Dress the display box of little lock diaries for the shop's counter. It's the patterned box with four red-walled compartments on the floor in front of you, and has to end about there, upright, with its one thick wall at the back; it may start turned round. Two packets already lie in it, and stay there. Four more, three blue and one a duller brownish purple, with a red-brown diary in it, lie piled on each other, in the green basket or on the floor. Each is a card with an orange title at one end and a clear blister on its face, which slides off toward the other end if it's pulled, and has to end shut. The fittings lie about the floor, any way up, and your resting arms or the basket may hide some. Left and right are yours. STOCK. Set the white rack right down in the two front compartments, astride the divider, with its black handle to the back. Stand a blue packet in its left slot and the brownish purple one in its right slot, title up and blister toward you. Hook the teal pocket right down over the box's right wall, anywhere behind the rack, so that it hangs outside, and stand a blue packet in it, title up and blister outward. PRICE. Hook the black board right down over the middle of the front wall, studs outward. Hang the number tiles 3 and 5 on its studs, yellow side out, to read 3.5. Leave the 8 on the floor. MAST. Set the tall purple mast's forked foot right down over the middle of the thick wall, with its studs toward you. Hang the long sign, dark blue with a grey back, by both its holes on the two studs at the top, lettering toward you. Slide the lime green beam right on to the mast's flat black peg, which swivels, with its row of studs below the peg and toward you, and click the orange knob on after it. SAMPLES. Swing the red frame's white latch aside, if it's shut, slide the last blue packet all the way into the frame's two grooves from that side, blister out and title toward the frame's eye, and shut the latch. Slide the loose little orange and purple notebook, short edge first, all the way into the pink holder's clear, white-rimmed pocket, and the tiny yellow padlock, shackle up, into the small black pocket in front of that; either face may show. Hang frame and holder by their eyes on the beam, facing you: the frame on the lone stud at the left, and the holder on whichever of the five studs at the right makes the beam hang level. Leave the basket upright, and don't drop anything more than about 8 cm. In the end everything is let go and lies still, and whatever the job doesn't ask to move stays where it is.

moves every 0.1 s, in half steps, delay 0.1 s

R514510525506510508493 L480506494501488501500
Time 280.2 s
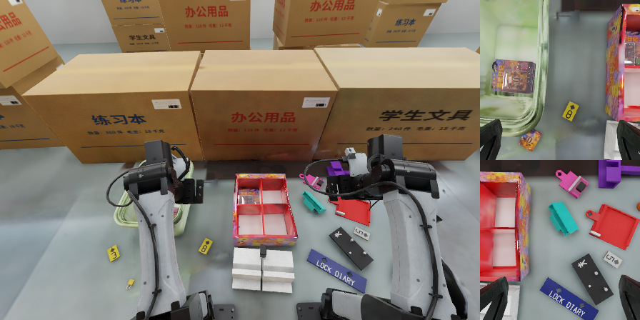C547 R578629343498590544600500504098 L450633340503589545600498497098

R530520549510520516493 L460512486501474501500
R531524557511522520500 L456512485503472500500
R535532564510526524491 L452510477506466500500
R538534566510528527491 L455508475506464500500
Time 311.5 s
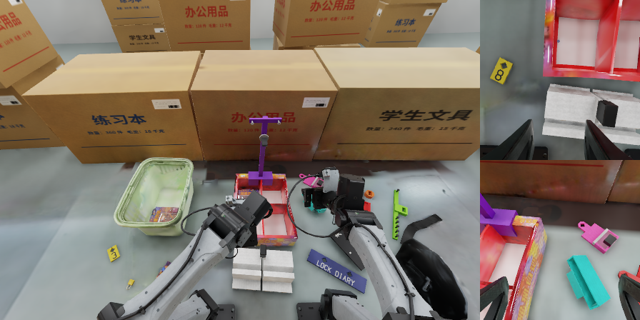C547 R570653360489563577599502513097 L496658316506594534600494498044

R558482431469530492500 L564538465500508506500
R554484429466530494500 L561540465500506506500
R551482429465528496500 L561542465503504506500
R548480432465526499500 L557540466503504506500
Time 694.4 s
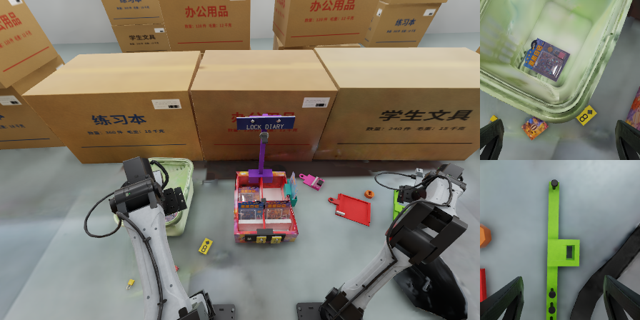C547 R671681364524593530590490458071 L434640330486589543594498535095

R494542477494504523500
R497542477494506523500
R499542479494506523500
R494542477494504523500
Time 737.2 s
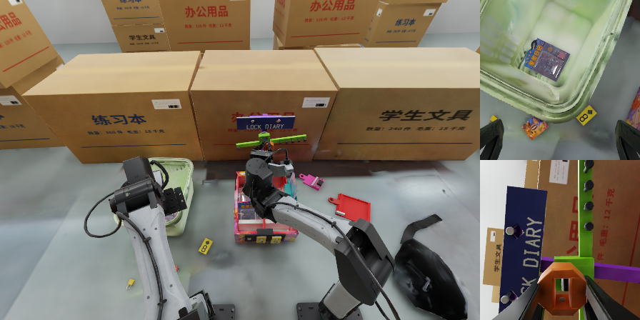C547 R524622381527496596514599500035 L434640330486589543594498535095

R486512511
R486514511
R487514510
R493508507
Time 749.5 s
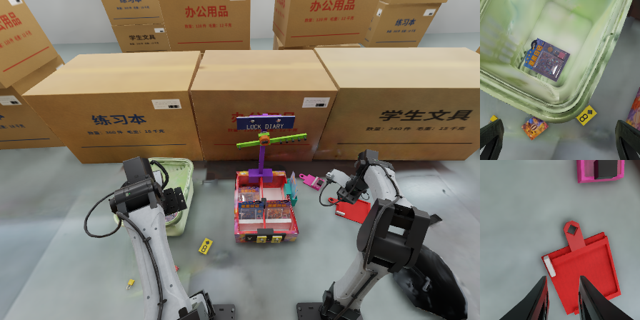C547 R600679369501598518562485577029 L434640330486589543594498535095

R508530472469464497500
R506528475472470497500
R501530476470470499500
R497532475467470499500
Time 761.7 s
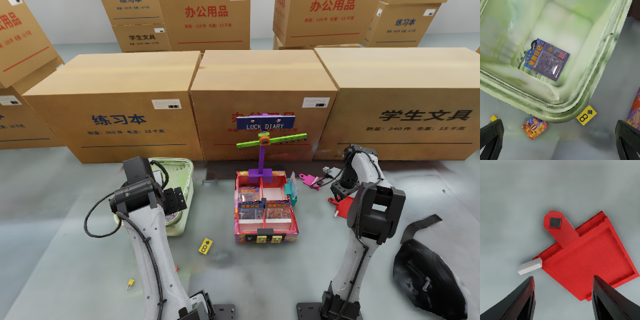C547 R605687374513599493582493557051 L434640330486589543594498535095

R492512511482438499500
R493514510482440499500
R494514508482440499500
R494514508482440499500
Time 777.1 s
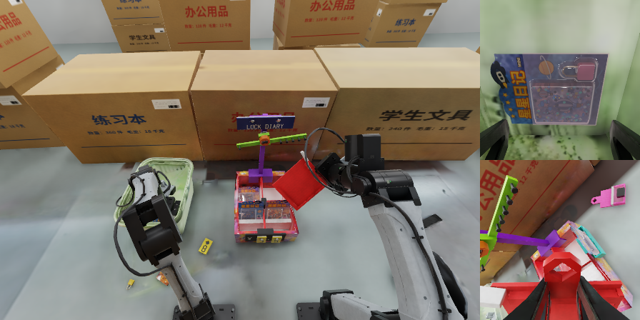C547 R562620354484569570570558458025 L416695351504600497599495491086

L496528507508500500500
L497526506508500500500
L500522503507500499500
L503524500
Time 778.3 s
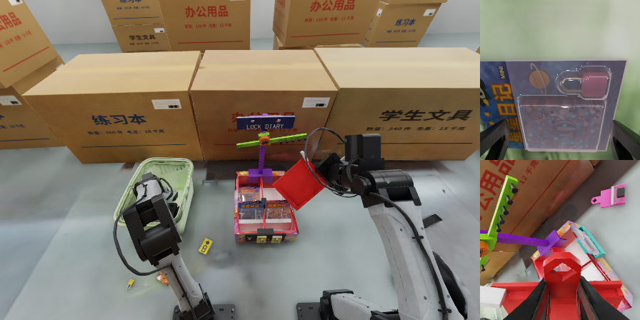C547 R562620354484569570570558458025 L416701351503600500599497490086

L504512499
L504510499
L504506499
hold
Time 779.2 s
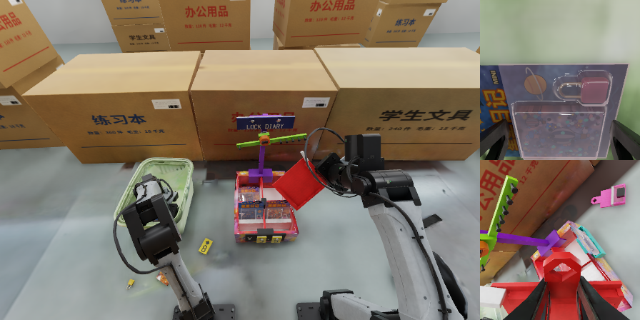C547 R562620354484569570570558458025 L416703351505600500599495490072

L513470479492500494484
L511440480492500494489
L514410483493500496490
L511388497497500500490
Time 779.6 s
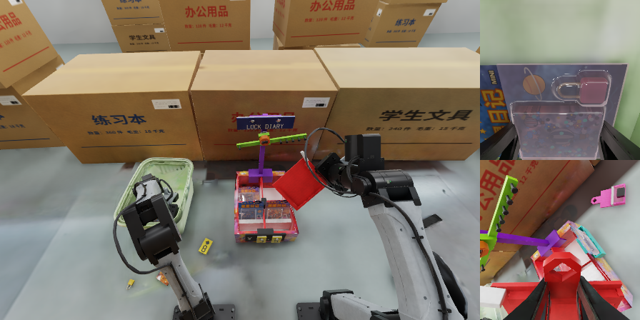C547 R562620354484569570570558458025 L418700349508600495599492491067

L507378507504500504490
L506370511508500506490
L506368514514500508490
L507368516517500511490
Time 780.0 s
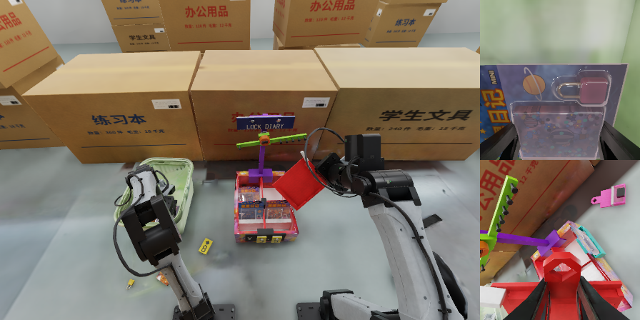C547 R562620354484569570570558458025 L416686352506600498599493491066

L509370517523500514490
L507370521527500518490
L507370516531500520490
L507368510534500523490
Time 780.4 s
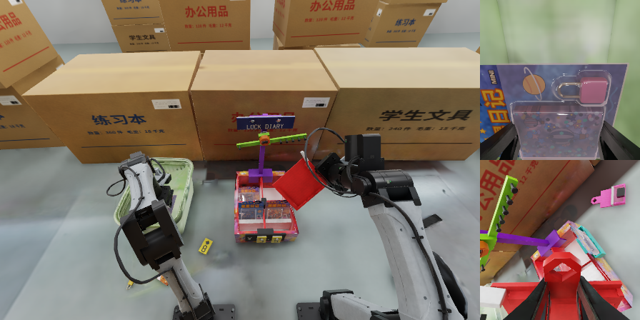C547 R562620354484569570570558458025 L415671355501600508600500491066

L517372491527502521490
L525372477523504520490
L545388474516514518490
L562402472509522517490
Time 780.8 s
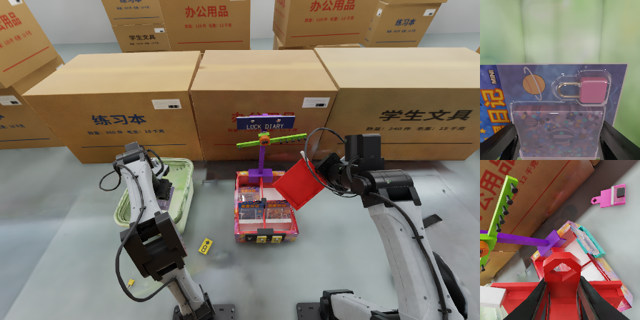C547 R562620354484569570570558458025 L419657353495598518599507489066

L576414472503528517490
L555434479503522514490
L554444469501522513490
L555450459501522513490
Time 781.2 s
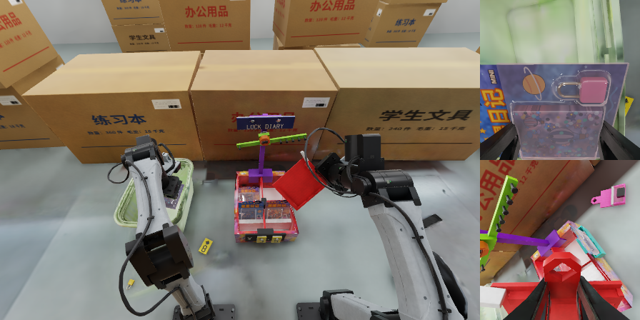C547 R562620354484569570570558458025 L430650352495598517597509477066

L568450449501526513490
L558458456503522511490
L556468452501522510490
L556480449501522510490
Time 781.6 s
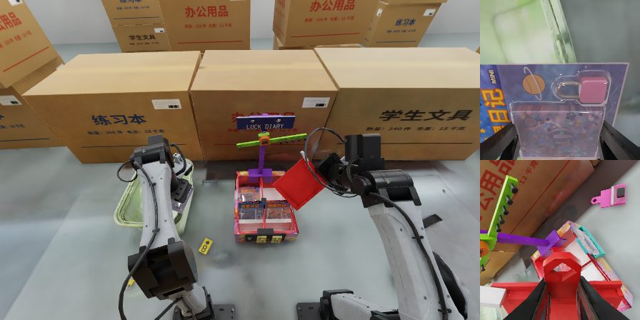C547 R562620354484569570570558458025 L439646347495598517593511466066

L568486443499528510490
L554480455503522508490
L551482455504522507490
L551492452504524507490
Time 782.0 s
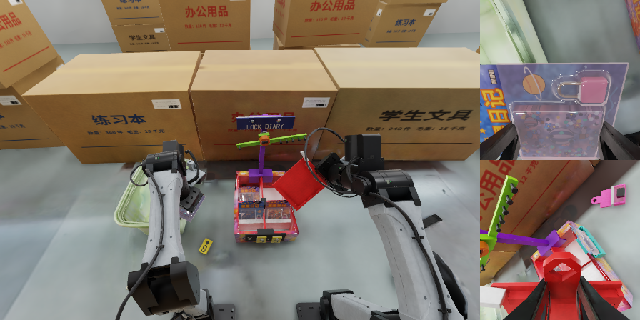C547 R562620354484569570570558458025 L450647340496599515589511455066

L565500443501530507490
L549492456504524507490
L548494457506524506490
L548502455504526504490
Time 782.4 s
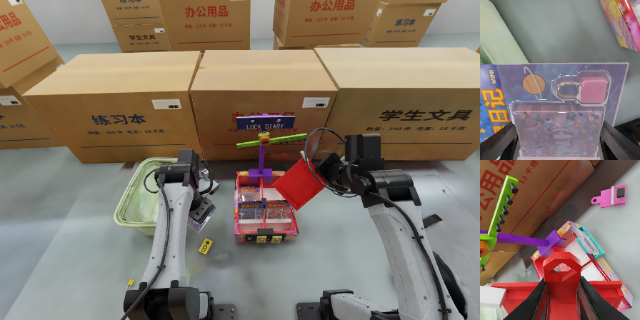C547 R562620354484569570570558458025 L460649333498599513581510443066

L561512448501532504490
L542502463507524504490
L542504463507524504490
L547510462507526501490
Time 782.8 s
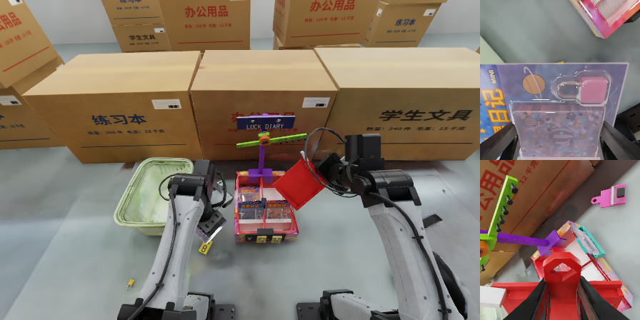C547 R562620354484569570570558458025 L469653326499599510572508431066

L554514457507530501490
L557516457507532501490
L557520460507534499490
L549518467507530499490
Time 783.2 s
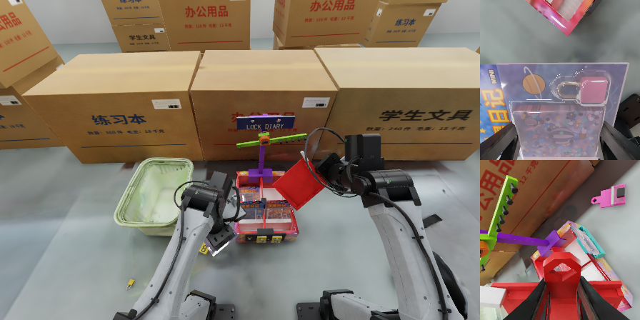C547 R562620354484569570570558458025 L480658319500600508556506417066

L551522469507530496490
L558524470508532494490
L557522472508530494490
L558524473507528493490
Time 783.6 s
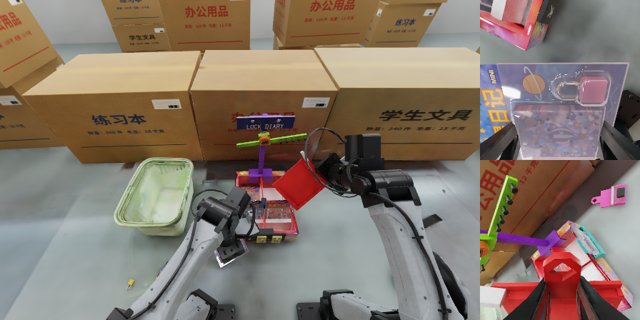C547 R562620354484569570570558458025 L489665313501600505538504408066

L562528474507528490490
L562530474507528490490
L564534473506528489490
L565536474504526490490
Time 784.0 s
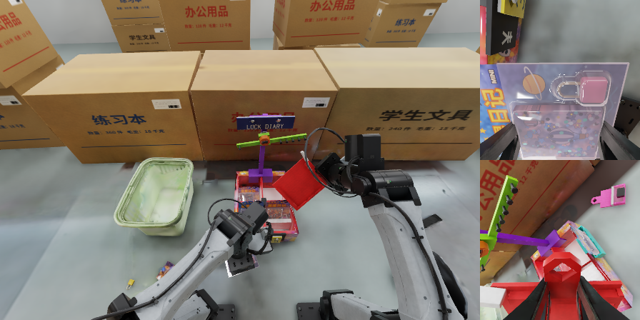C547 R562620354484569570570558458025 L498672307502600503521503402066

L568542472503526492490
L555532479503518492490
L551538480500514494490
L549542479499512496490
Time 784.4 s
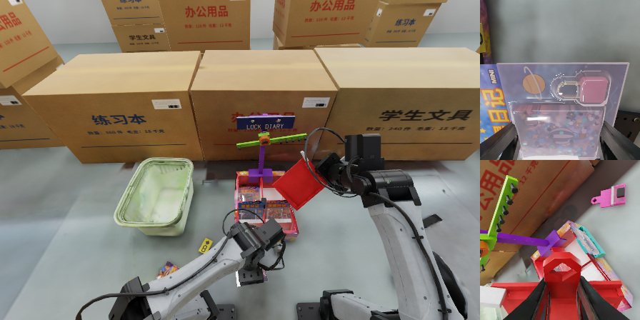C547 R562620354484569570570558458025 L506680302503600501508500400066

L554554472496516499490
L545542477497512497490
L541538484499508496490
L538532490500504494490
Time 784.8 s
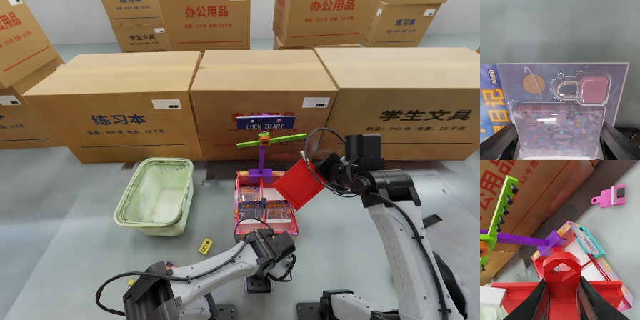C547 R562620354484569570570558458025 L512689298500600496500496400066

L535534490
L531530491500502497490
L527522493
L523512497
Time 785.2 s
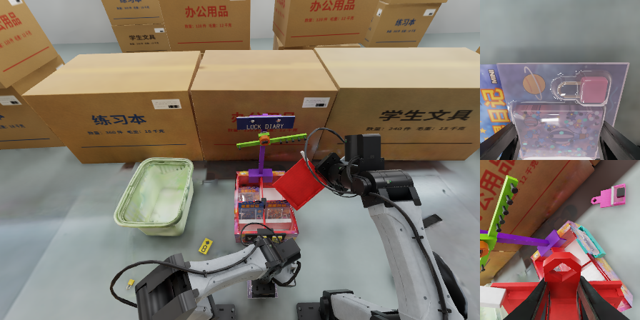C547 R562620354484569570570558458025 L515695296498600494498494400066

L516510496501500496490
L510510499
L507512499
L506514497
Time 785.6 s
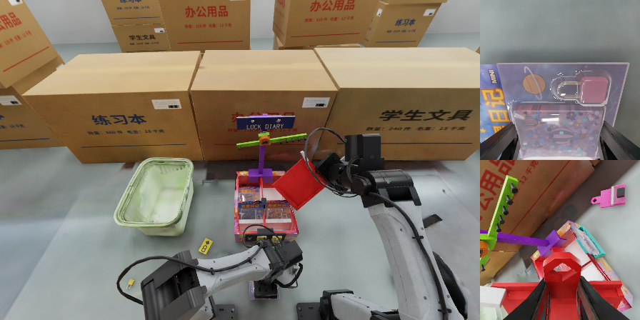C547 R562620354484569570570558458025 L516698296499600494499494400066

L506512497
L507508499
L507502499
L508498500
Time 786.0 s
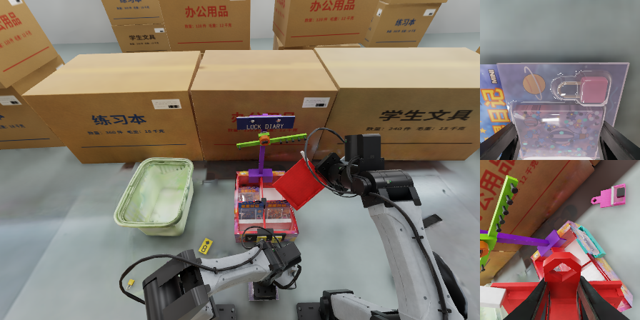C547 R562620354484569570570558458025 L516700296499600494499494400066

L507496499
L506496497
L506496497
L503496497
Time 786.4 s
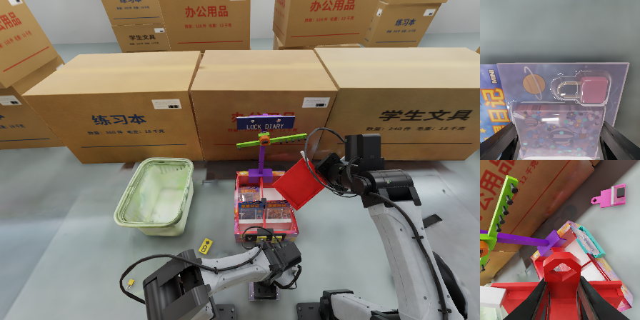C547 R562620354484569570570558458025 L516700296499600494498494400066

L503496500
L501496501
L501496501
L501496501
L501496501
L501496501
hold
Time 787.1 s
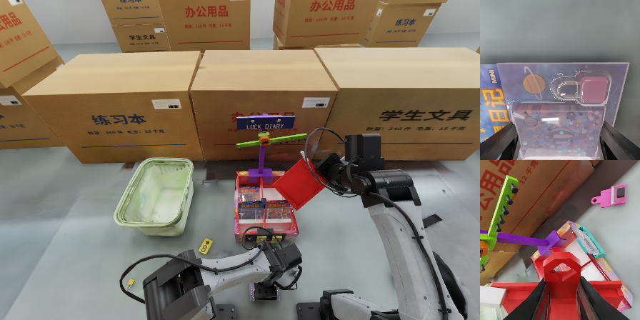C547 R562620354484569570570558458025 L517700296500600495498495400066

hold
hold
L501506501
L503510503
L504512504
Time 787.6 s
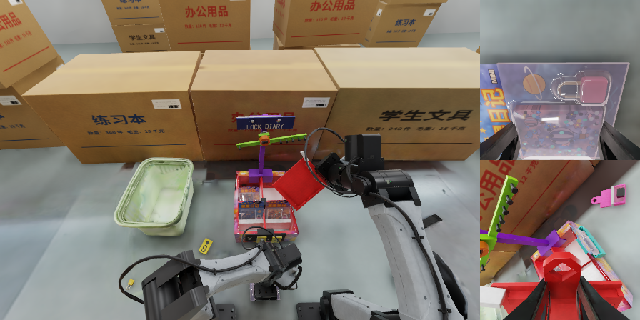C547 R562620354484569570570558458025 L517700296501600495498495400066

L500518503
L497522503
L496522501
L496522501
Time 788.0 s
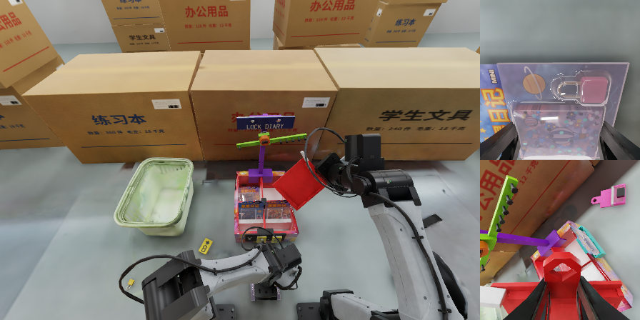C547 R562620354484569570570558458025 L517701296502600495498495400066

L494524503
L493524501
L494524503
L496520501499502504490
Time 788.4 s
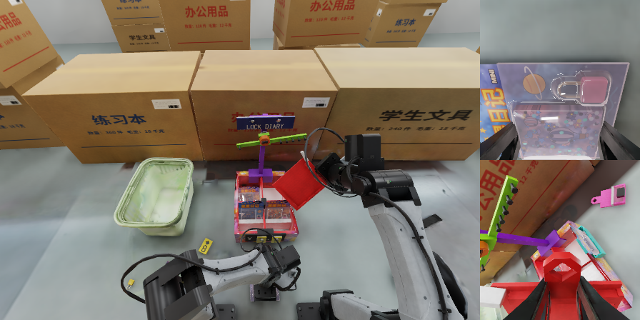C547 R562620354484569570570558458025 L517703296502600495498495400066

L494520503497502506490
L493518501497502506490
L493514501497502506490
L494512500
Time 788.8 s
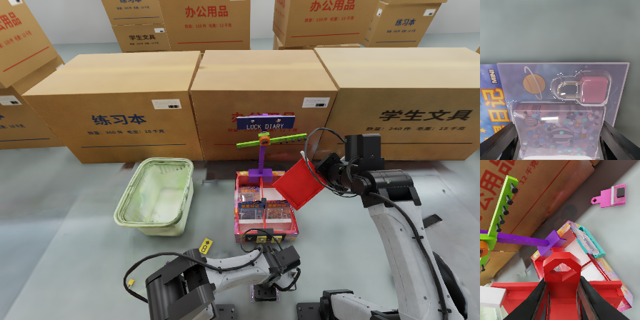C547 R562620354484569570570558458025 L517704296501600495498495400066

L494512500
L494512500
L493512501
L500500500500500500490
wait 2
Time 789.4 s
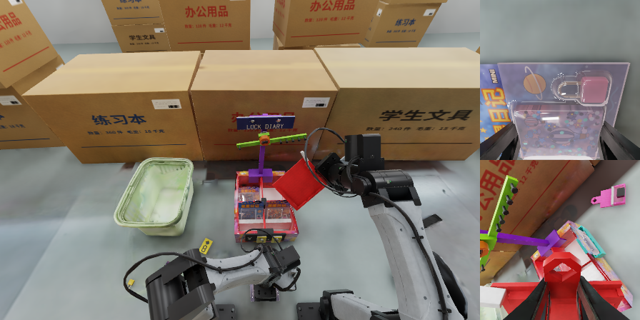C547 R562620354484569570570558458025 L517704296501600495498495400066

hold
L487500496497500506514
L477500492496500510513
L480478492496500510510
L486456494497500506500
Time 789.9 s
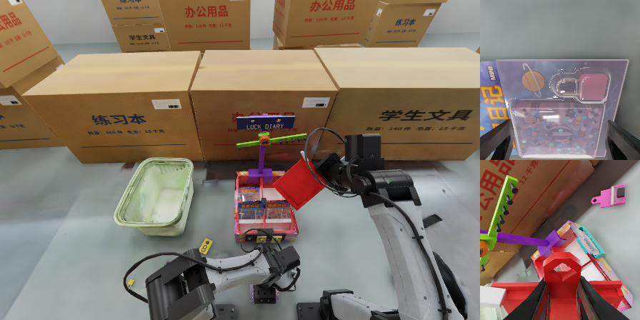C547 R562620354484569570570558458025 L515704295499600494498494400078

L499440501500500500500
L513430507504500493500
L510446507503500494500
L503464503
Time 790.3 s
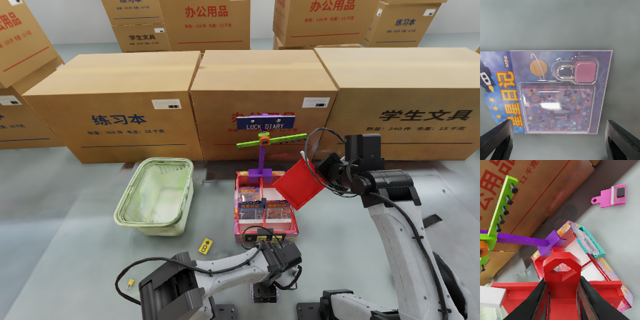C547 R562620354484569570570558458025 L517696296501600495498495400079

L499478501
L500482500
L503484503
L503486503
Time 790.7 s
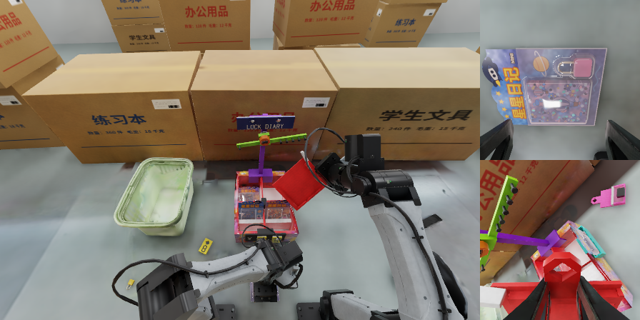C547 R562620354484569570570558458025 L516695295500600495498495400079

L503488503
L506488503
L506488503
L506490503
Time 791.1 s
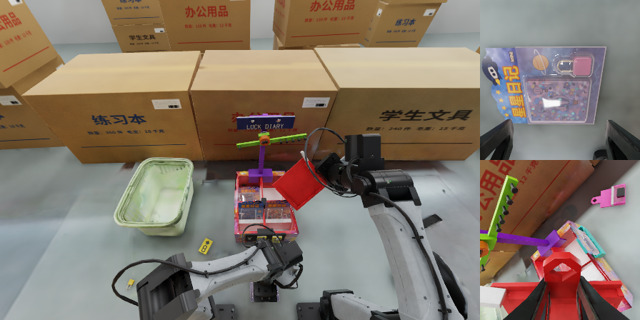C547 R562620354484569570570558458025 L516694295500600495498495400079

L503492503
L500496500
hold
hold
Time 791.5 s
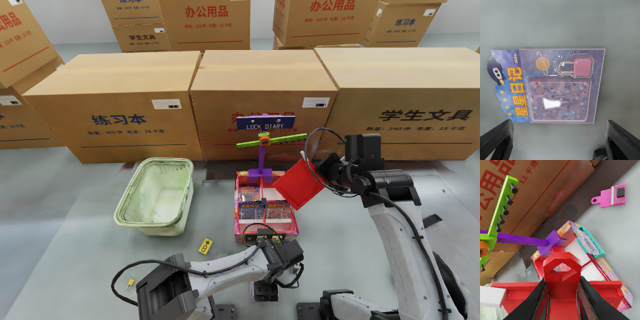C547 R562620354484569570570558458025 L517693296501600495498495400079

hold
hold
L500500500506484500500
L501498499510468501500
L500496497513454501507
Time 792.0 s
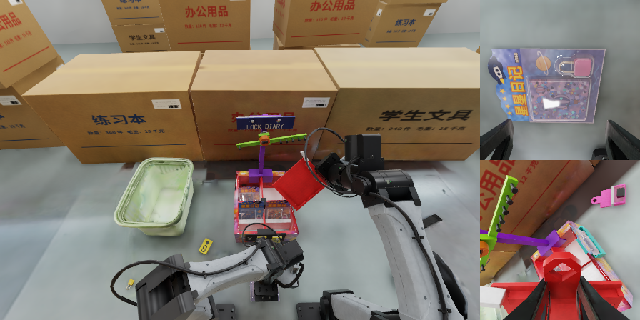C547 R562620354484569570570558458025 L517693295501600496503496400079

L500498494514446503507
L499498496516440501507
L497498497516436501500
L497498497516436499506
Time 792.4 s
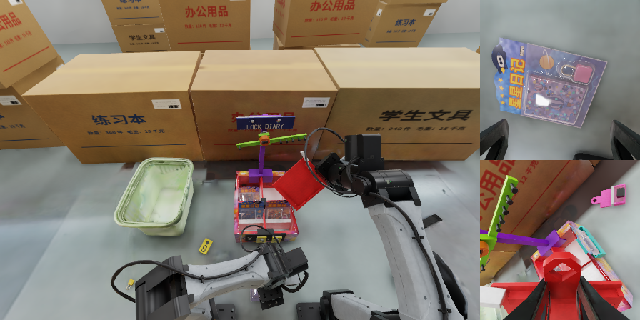C547 R562620354484569570570558458025 L517692293501600502526501404088

L497498497517436497500
L497498497517436497506
L496498499518436496500
L494500500518434496500
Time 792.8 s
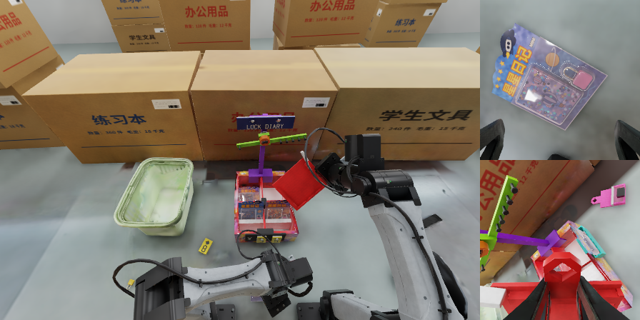C547 R562620354484569570570558458025 L516691291502600508552506415096

L494498500518434493500
L493498499518436493500
L493498499520436491500
L492498500518436490500
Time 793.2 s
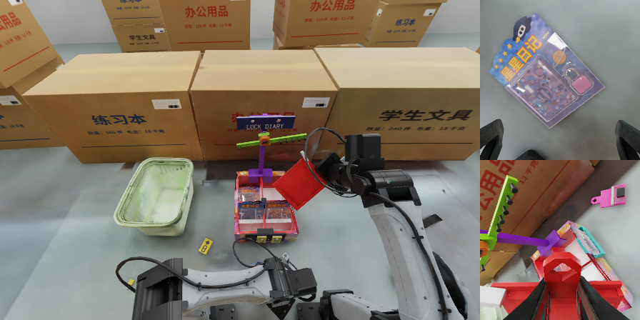C547 R562620354484569570570558458025 L516690289503599515574507433096

L492498503520436489500
L490498504521436487500
L490500504521438487500
L489502503520438486500
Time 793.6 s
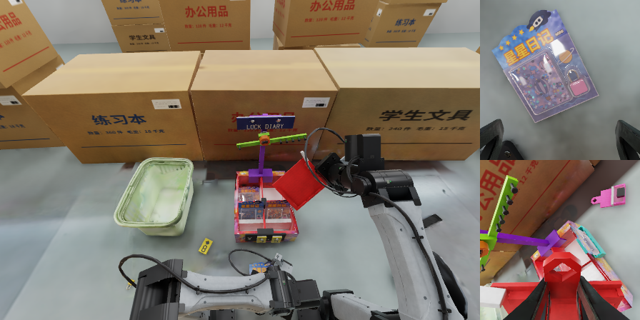C547 R562620354484569570570558458025 L516689286506597522590505457096

L487502504520438486500
L486502506518442487500
L483504506517446489500
L483506509513458493500
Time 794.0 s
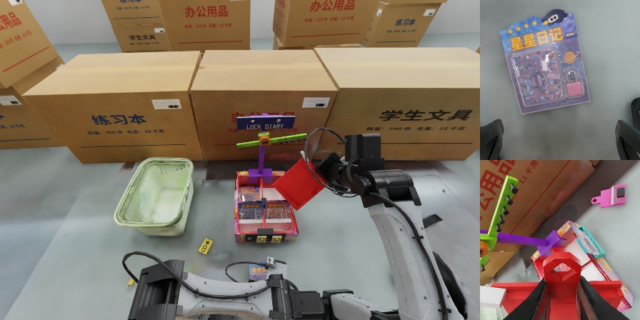C547 R562620354484569570570558458025 L517689284507596529598498482096

L482506510511468497500
L480508511511480500500
L482508510511486503500
L482508510510492504500
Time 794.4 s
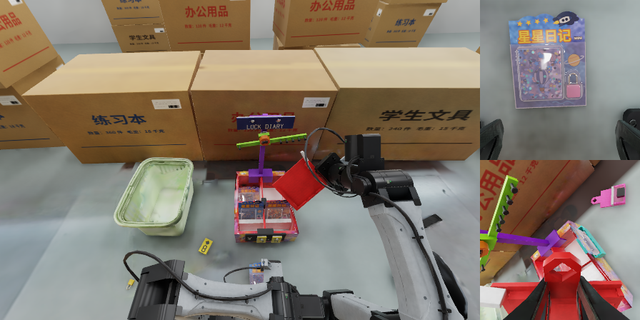C547 R562620354484569570570558458025 L516689283508595531600494494096

L483508511508494506500
L482508513510496507500
L483508511510498507500
L483508509507498507500
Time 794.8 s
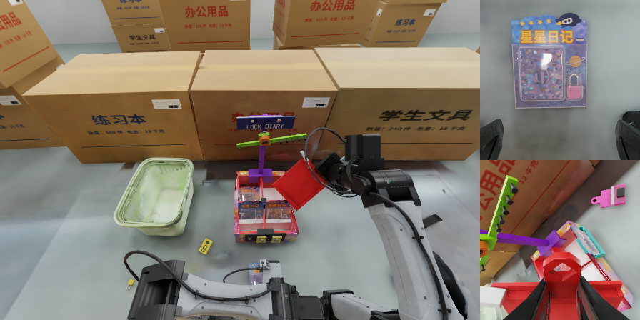C547 R562620354484569570570558458025 L516689284507594533600494496096

L489506506506500506500
L493502504
hold
hold
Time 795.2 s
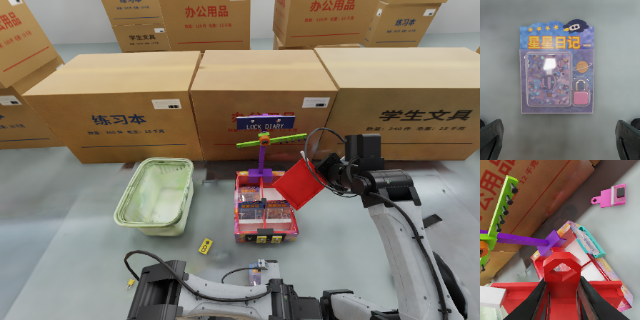C547 R562620354484569570570558458025 L514689285505594535600496496096

hold
hold
L507524504499500499500
L511542508497500497500
L516548510497498494500
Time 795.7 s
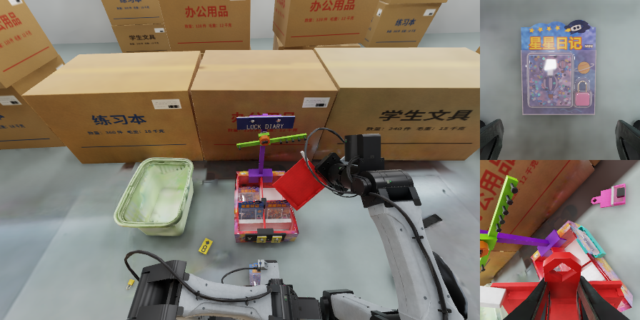C547 R562620354484569570570558458025 L513692285504594535600498496096

L518542510496500493500
L521534510496500493500
L517530508496500493500
L514528506496502496500
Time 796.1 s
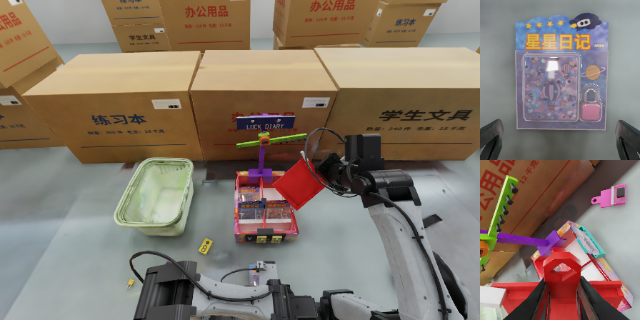C547 R562620354484569570570558458025 L513698286503594535600498497096

L514518503496502496500
L514516503496502496500
L511516503
L507520504
